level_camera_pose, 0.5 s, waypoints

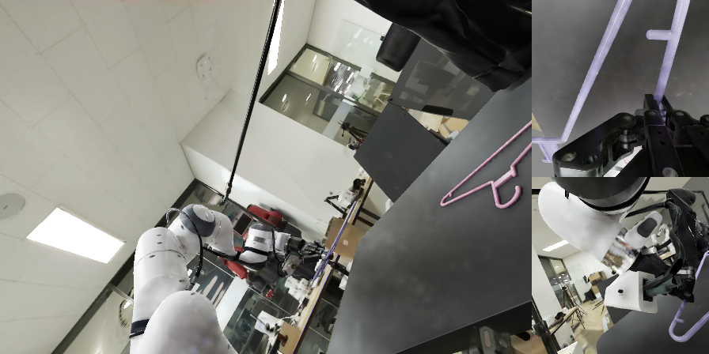R 186 168 1031, 18 84 -50, 82 15 55, 7. Camera 339, 30 -18 94, 52 86 0
R547542508518584450582515555007

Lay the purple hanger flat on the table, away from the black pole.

R537565519518591463590500544000
